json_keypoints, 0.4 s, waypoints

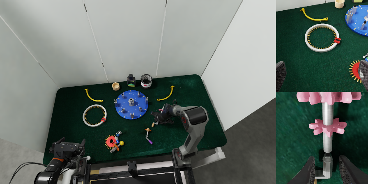R 249 -206 20, 11 24 -96, -43 -87 -26, 33. L 90 284 258, 82 -10 -56, -16 -99 -6, 100. Camera -141 -42 1051, 53 -3 -85, -8 -100 -1
{"right": {"points": [235.6, -234.9, 136.2, 260.0, -183.3, 27.3, 237.6, -229.0, 13.4]}, "left": {"points": [-8.8, 295.9, 325.2, 80.0, 224.9, 254.2, 99.0, 343.0, 260.9]}}

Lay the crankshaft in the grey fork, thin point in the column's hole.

{"right": {"points": [235.5, -234.5, 134.9, 253.9, -195.9, 22.3, 244.2, -215.7, 16.2]}}
